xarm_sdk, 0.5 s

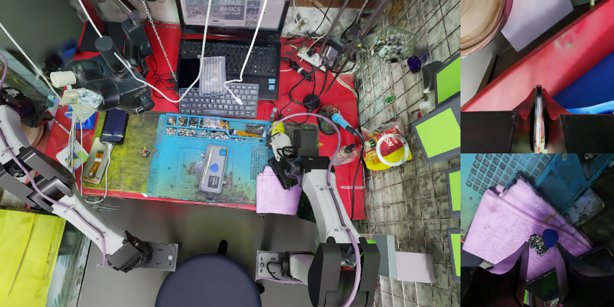R 270 -200 42, 22 19 -96, 59 -81 -2, 32. L 416 605 55, 42 24 -87, 80 -55 24, 5. Camera 79 -26 885, 29 1 -96, 7 -100 1
right.set_servo_cartesian([269.5, -200.3, 42.2, -178.6, -17.0, 35.8])
right.set_gripper_position(313)
left.set_servo_cartesian([415.9, 604.7, 54.7, 164.8, -25.3, 62.3])
left.set_gripper_position(51)

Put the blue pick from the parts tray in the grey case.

right.set_servo_cartesian([277.5, -209.3, 39.2, -179.9, -16.8, 13.9])
right.set_gripper_position(360)
left.set_gripper_position(0)
